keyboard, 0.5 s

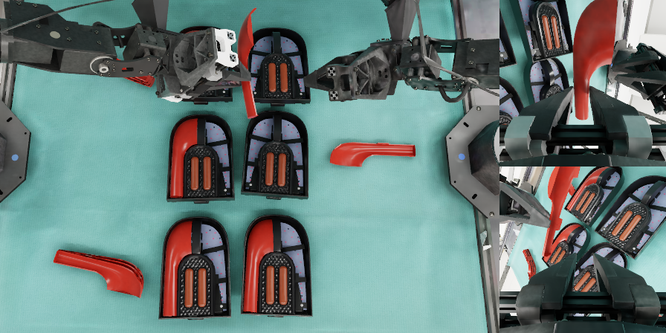R 104 606 277, -77 61 20, 62 63 48, 20. L -8 610 280, 78 61 13, 61 -79 3, 19. Camera 791, 1 97 23, 100 -1 0

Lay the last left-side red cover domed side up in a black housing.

R> d64 f37 s54 i5 q26 l23 z8 L> d20 f9 w29 k13 e14 j28 x19
